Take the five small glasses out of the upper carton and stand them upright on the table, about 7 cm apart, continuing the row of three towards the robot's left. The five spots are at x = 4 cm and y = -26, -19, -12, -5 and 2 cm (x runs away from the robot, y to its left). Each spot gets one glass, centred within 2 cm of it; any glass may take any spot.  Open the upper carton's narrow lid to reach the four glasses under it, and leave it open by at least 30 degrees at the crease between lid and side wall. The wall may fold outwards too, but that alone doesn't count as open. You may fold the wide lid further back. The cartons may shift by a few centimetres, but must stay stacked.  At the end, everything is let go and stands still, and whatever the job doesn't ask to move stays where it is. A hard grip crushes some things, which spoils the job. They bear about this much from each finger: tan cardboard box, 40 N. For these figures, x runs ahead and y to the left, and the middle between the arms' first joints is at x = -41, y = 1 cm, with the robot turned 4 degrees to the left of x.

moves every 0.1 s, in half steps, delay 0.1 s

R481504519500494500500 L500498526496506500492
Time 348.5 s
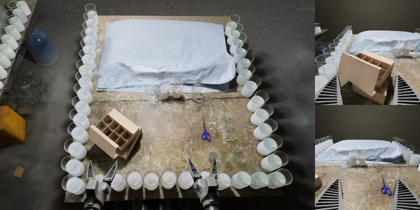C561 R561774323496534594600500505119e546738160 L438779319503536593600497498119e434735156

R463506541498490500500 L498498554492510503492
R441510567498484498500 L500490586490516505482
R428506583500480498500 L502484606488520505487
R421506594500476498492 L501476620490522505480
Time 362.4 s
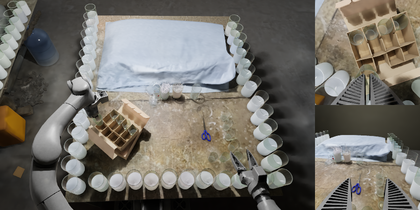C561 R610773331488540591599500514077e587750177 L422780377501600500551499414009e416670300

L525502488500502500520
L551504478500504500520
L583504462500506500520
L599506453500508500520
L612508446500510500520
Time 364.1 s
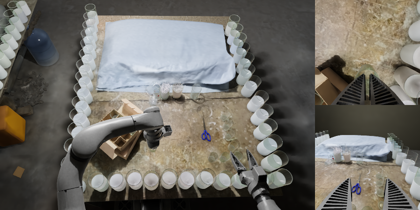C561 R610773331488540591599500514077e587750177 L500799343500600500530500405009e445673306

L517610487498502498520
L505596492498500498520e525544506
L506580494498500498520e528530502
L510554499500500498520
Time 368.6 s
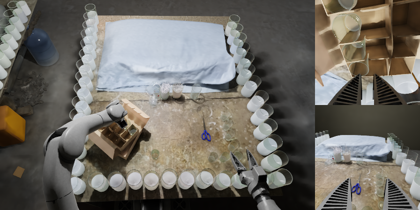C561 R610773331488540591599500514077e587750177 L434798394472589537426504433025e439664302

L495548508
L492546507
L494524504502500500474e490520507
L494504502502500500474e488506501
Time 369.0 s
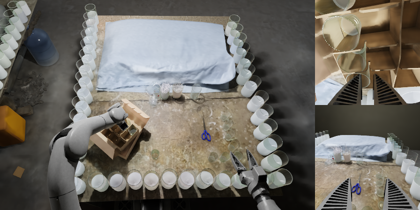C561 R610773331488540591599500514077e587750177 L434807395472589537425504434017e440670305

L496496502502498500490
L496496502500498500495
L496496502500498500495
L500498502502500500495
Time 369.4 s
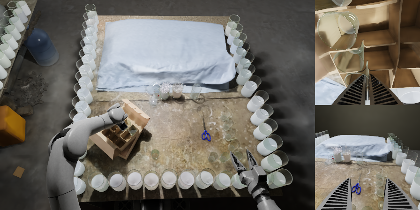C561 R610773331488540591599500514077e587750177 L433807395472589537425504434005e439671305

hold
L498498504
L496496504
L496498504
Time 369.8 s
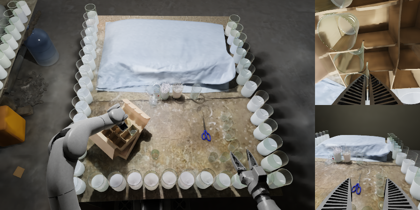C561 R610773331488540591599500514077e587750177 L434807395473589537425505434005e438670305

L498498504
hold
L498472500
L500442500
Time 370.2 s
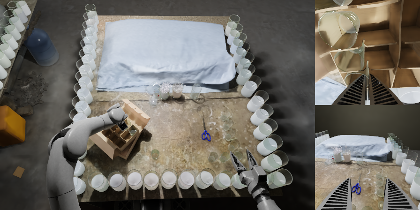C561 R610773331488540591599500514077e587750177 L433806396472588538425505434005e438669304

L500416500
L504406498
L516400495498504498495
L523400490498506498495
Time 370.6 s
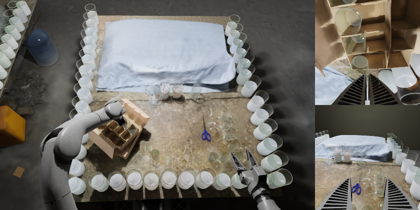C561 R610773331488540591599500514077e587750177 L432790396472588538425505434005e436660300

L570438473498524498495e482450469
L611476458500542500495e486462475
L628506445498550500495
L630508446498550500495
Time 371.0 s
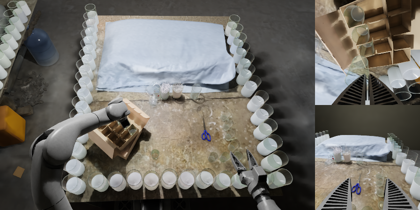C561 R610773331488540591599500514077e587750177 L447780391480588543414505449005e434651295

L632510446496550500495
L634512444496550500495
L632512442498550500495e510496499
L630512442498550500495e510502503
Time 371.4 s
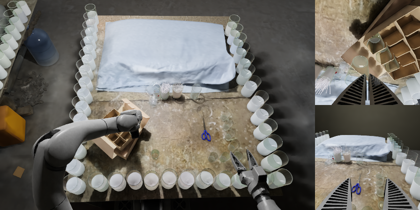C561 R610773331488540591599500514077e587750177 L474781383495588548402505481005e438647293

L626522439496550500495
L626526439496550502495
L628530437496550502495
L628532439496550502495e533524518
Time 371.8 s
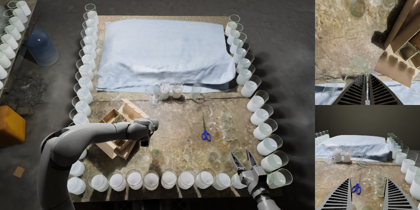C561 R610773331488540591599500514077e587750177 L500783373512588547401505516005e443648293

L626532441496548502495e534532520
L622536439494548502495
L622536437496550502495
L622534439496550502495
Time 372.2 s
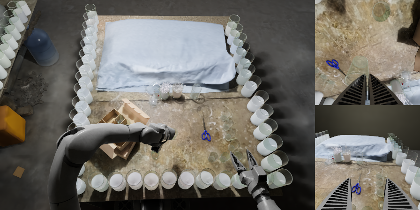C561 R610773331488540591599500514077e587750177 L526787364527588540413505548005e451653296

L624534439496548502495
L622532439498548504495e563548509
L622534437498550504495e563556507
L618538437496548502495
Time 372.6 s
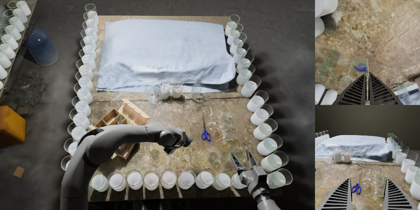C561 R610773331488540591599500514077e587750177 L552791354538588529434504575005e464660297

L600560445496540502495
L587578450496534502495
L544602465496520504495e539596511
L512614477496506504495e512600521
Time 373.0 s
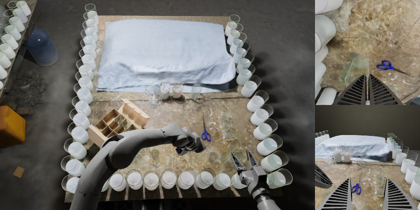C561 R610773331488540591599500514077e587750177 L572801347545588518456503590005e477673296

L495610482494498502495
L495592484
L501564490
L503546490e494546506
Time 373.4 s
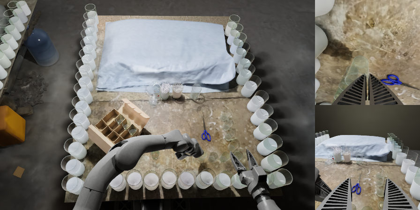C561 R610773331488540591599500514077e587750177 L572820345543589517457504590005e479688299

L503524492e489530509
L491518491
L492508495498500502517
L494504496498500502517
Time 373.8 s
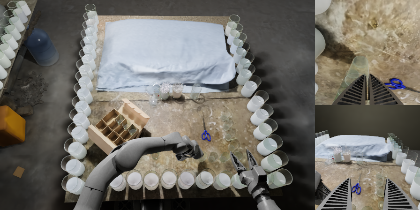C561 R610773331488540591599500514077e587750177 L573824345544588516457505590005e478693300

L496504494498500502515
L498504494
L500502496
hold
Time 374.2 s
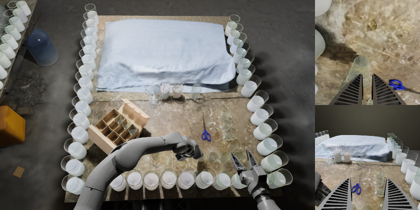C561 R610773331488540591599500514077e587750177 L572824344544589516457505590020e478693300

hold
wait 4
L500470500
L500440500
L479414514502494500500
